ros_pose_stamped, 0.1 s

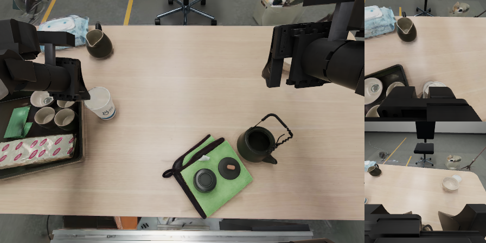R 363 -236 221, 79 5 -62, 7 -100 0, 74. L 419 247 82, 53 -21 -82, -22 -97 11, 4. Camera 105 -14 548, 43 -1 -90, -5 -100 -1
right_pose: {position: {x: 0.3625, y: -0.2356, z: 0.2208}, orientation: {x: -0.899, y: -0.029, z: -0.438, w: 0.016}}
right_gripper: {position: 0.0740}
left_pose: {position: {x: 0.4186, y: 0.2466, z: 0.0823}, orientation: {x: 0.950, y: -0.091, z: 0.288, w: 0.083}}
left_gripper: {position: 0.0035}

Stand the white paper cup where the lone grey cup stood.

right_pose: {position: {x: 0.3625, y: -0.2354, z: 0.2205}, orientation: {x: -0.899, y: -0.029, z: -0.437, w: 0.016}}
left_gripper: {position: 0.0264}
